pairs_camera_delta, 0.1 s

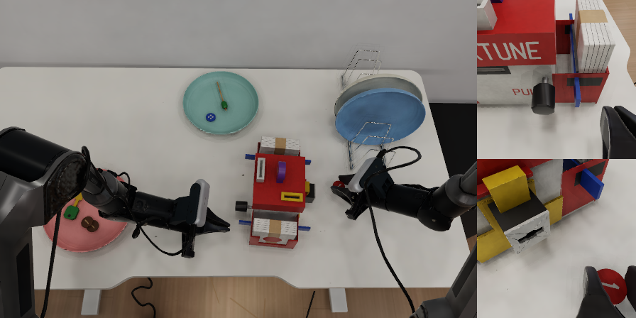R 235 60 876, -62 -14 77, 61 -70 36, 27. L -32 142 786, 84 30 46, -8 89 -44, 3. Camera 854, 2 -44 -90

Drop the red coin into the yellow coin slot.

R: position x=-1 y=-4 z=-6 rotation rx=+0.8 ry=-1.3 rz=+1.0 grip=-6 | L: position x=+0 y=+0 z=+0 grip=+1
